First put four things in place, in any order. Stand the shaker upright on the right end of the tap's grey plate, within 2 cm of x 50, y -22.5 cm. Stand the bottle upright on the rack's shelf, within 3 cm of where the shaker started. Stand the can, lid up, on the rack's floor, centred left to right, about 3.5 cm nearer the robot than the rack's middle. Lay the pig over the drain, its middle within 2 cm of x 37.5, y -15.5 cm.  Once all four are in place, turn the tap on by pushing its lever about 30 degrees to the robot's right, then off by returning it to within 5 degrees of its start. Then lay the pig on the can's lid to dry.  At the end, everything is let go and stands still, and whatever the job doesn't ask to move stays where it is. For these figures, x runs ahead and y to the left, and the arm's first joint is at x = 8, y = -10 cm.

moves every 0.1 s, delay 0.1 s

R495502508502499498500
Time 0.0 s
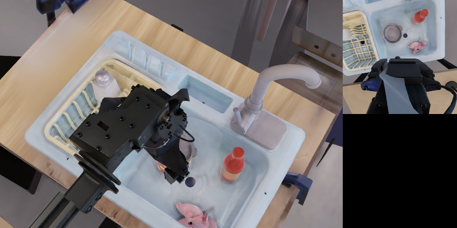C565 R492634294503600502429500571051

R490503516504499496500
R484505524508497494500
R481505529511495492500
R480504530511494490500
R479505530512494490500
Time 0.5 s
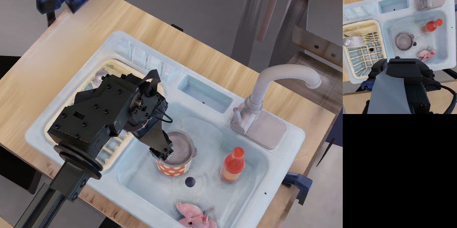C565 R488636302510599511428500569051

R479507531512493490500
R479508530511493490500
R486505519507495494500
R485505519507495494500
R484505526511496491500
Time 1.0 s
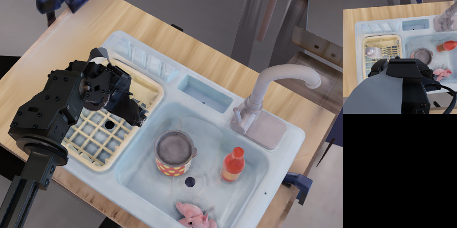C565 R480639317527590533422501563051

R479508531511494491500
R479509529509493492500
R485507518505495495500
R488508514503497497500
R490507516505498497500
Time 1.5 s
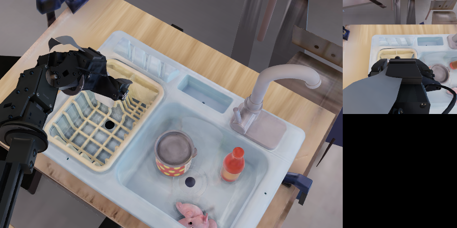C565 R474642330537579548418503558051

R489508515504498497500
R490507512502498497500
R494505508
R496507505
R498507503
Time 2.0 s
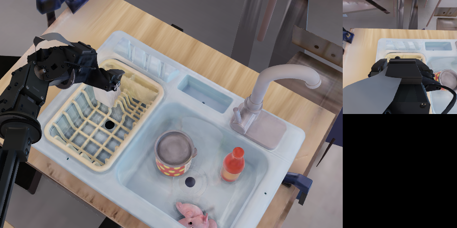C565 R471645335539575553417504556051

R498507503
R497508503
R497509502
R497508502
R498505501
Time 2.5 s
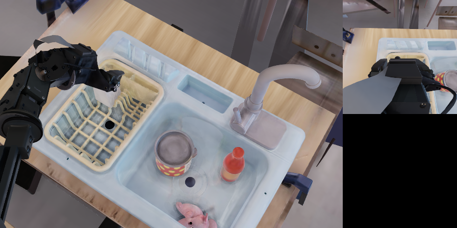C565 R470648336539575553417504556051

R499502501
hold
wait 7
R500508500
R501516500
R501520498
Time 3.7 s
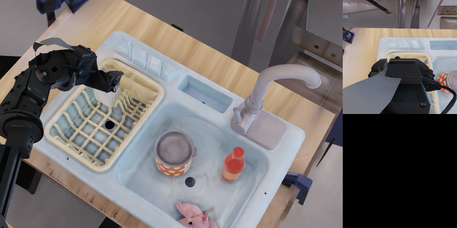C565 R470650337539574554417503556051

R501520498
R501516499
R502512499
R502506499500501500460
R502503499500501500460
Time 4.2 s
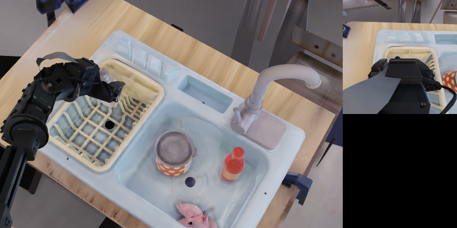C565 R470658337539575554417504556044

R502501499499500500463
R502501499499500500472
R502501499500501500472
R502501499500501500472
R501489499
R500477500500500500490
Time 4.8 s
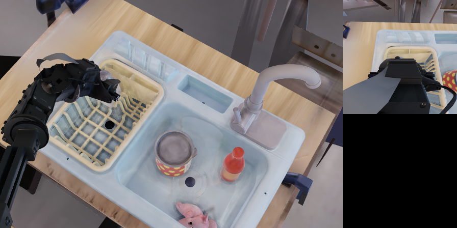C565 R470658337539575554417504555030

R499472500
R500472500
R499480500
R499489500
R499495499
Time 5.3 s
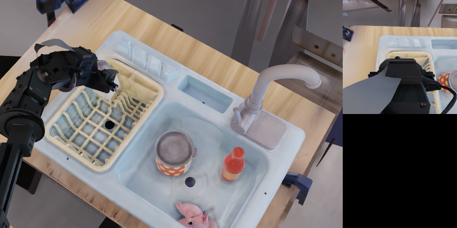C565 R470651337539575553417504555030

R500495499
R500494500
R499495499
R500495500
R499497500
hold
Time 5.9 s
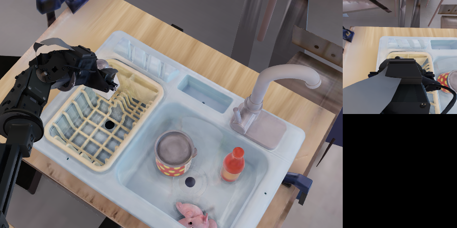C565 R470650337539575553417504555030

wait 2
R502491499
R504482499
R506471499
R507467498501502501490
R513469494
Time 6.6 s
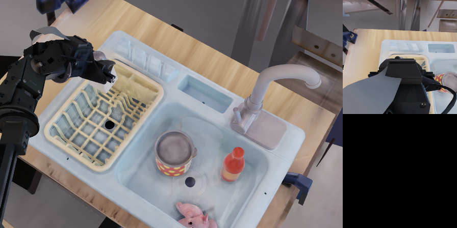C565 R469642337538576553416504554030

R519473491
R529485486
R534495483501503500490
R535499482501504500490
R536501481501504501490
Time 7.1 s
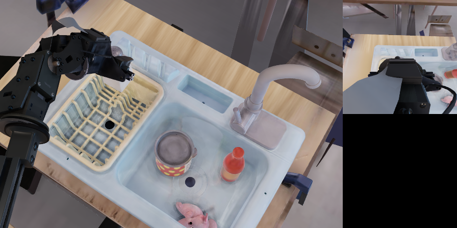C565 R479633331538576552417504555030

R536500482502503501490
R536499481501504500490
R536500481501504500490
R536501482501504500490
R536500481501504500490
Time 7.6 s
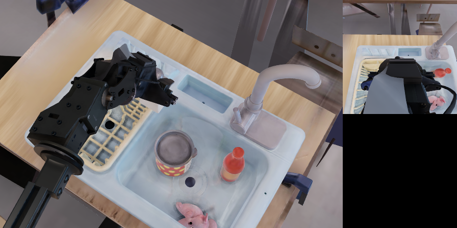C565 R493633322537577552417502556030

R536500481501504500490
R537501481501505500490
R538502482501505500490
R537502481501504501490
R536503480500504501490
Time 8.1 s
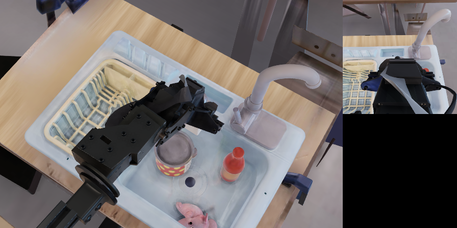C565 R508632313538576552418501557030

R537503479499505501490
R537504480499505501490
R537505482500504501490
R537507482499504502490
R536512494499504501490
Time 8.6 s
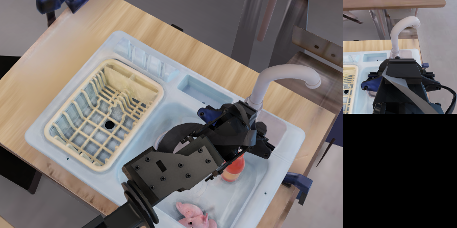C565 R523631305541574553420501560030

R535516506500504501490
R526521519499503502490
R519522524499502502490
R511517518
R507519514
